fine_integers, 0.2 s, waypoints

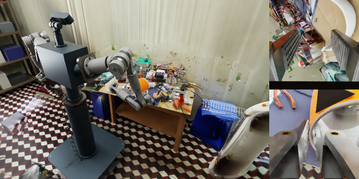R 465 -111 72, 85 9 -52, 31 -88 36, 7. L 402 152 112, 85 -29 -43, -27 47 -84, 43. Camera -555 -860 910, 70 47 -54, 56 -83 0
46460,-11096,7190,25138,6945,14456,719,40161,15209,11237,-9110,19584,-9413,4301

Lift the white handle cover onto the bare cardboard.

46314,-11137,6943,25089,6915,14506,0,40166,15198,11245,-9113,19582,-9419,4476
